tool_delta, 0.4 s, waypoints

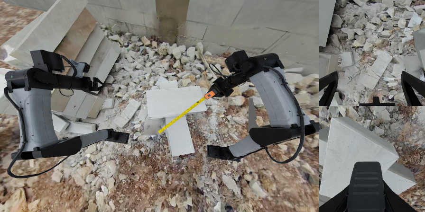R 279 500 251, -29 96 2, 58 19 -79, 32. L -403 415 289, 7 87 49, 99 -1 -12, 98. Camera 832, -6 94 34, 100 7 0

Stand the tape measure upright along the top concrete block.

R506502524503485554468 L500500500
